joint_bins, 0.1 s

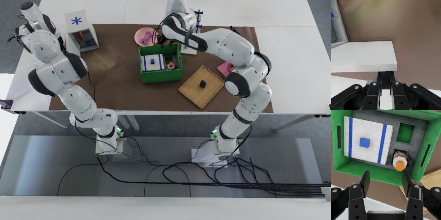R joints 40 7 -1 -94 5 108 21, 473 13 281, 1 14 -99, 31 -94 -13, 54. L joints -5 2 32 -112 -4 115 113, 494 702 199, 2 -1 -100, -99 -16 -2, 13. Camera -310 20 1193, 36 -1 -93, 1 -100 1

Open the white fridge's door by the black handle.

131 136 129 138 126 124 137 156 128 128 128 128 128 128 128 0
